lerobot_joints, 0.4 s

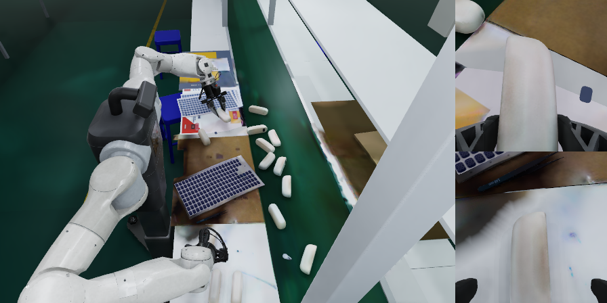R joints 8 23 -35 -129 25 10 54, 210 -235 68, 11 60 -79, 99 -17 0, 82. L joints -6 9 28 -70 -42 -13 -70, 292 523 69, 31 -51 -80, -86 -52 -1, 37. Camera 245 -683 995, 5 70 -71, 100 -7 0
{"right_j1.pos": 7.7, "right_j2.pos": 22.6, "right_j3.pos": -35.0, "right_j4.pos": -129.4, "right_j5.pos": 24.6, "right_j6.pos": 9.5, "right_j7.pos": 53.5, "right_grip.pos": 100, "left_j1.pos": -5.6, "left_j2.pos": 9.5, "left_j3.pos": 28.1, "left_j4.pos": -70.3, "left_j5.pos": -41.9, "left_j6.pos": -13.0, "left_j7.pos": -70.2, "left_grip.pos": 45}

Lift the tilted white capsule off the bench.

{"right_j1.pos": 7.7, "right_j2.pos": 22.6, "right_j3.pos": -34.9, "right_j4.pos": -129.4, "right_j5.pos": 24.7, "right_j6.pos": 9.6, "right_j7.pos": 53.5, "right_grip.pos": 100, "left_j1.pos": -0.1, "left_j2.pos": -5.0, "left_j3.pos": 19.1, "left_j4.pos": -86.6, "left_j5.pos": -40.7, "left_j6.pos": 2.9, "left_j7.pos": -58.8, "left_grip.pos": 27}
